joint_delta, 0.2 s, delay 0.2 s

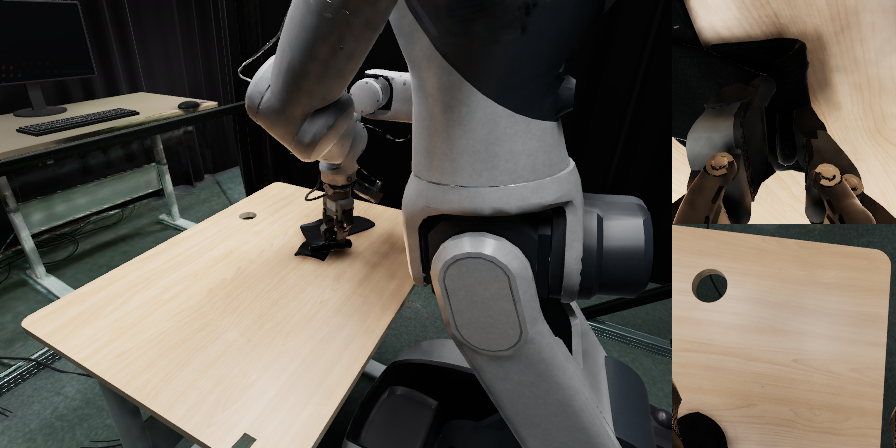R joints -93 -71 85 -107 -75 3 39, 459 -249 187, 80 10 -60, 13 -99 2, 121. L joints 47 -98 -5 -59 71 -40 -67, 246 -79 36, -1 1 -100, -91 41 1, 9. Camera -130 619 503, 42 -77 -47, -88 -48 1

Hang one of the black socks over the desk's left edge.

L496539471401453497421491
